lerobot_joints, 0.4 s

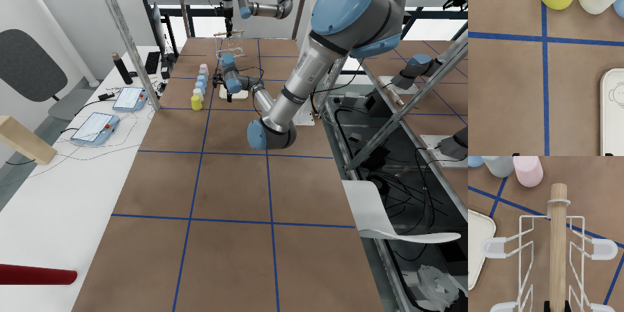R joints 77 -87 115 -106 132 -3, 482 -614 274, 0 0 -100, 34 -94 0, 16. L joints -33 -133 -90 -107 -119 -73, 444 15 138, -1 -31 -95, -2 -95 31, 87. Camera 377 1052 914, 3 -58 -82, -100 -4 -1
{"right_j1.pos": 77.2, "right_j2.pos": -86.6, "right_j3.pos": 114.8, "right_j4.pos": -105.7, "right_j5.pos": 132.4, "right_j6.pos": -2.8, "right_grip.pos": 18, "left_j1.pos": -33.4, "left_j2.pos": -132.6, "left_j3.pos": -90.3, "left_j4.pos": -107.5, "left_j5.pos": -118.6, "left_j6.pos": -72.9, "left_grip.pos": 99}

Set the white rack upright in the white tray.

{"right_j1.pos": 73.2, "right_j2.pos": -84.4, "right_j3.pos": 115.2, "right_j4.pos": -105.5, "right_j5.pos": 130.8, "right_j6.pos": -6.1, "right_grip.pos": 0, "left_j1.pos": -33.5, "left_j2.pos": -132.5, "left_j3.pos": -90.4, "left_j4.pos": -107.4, "left_j5.pos": -118.7, "left_j6.pos": -72.8, "left_grip.pos": 100}
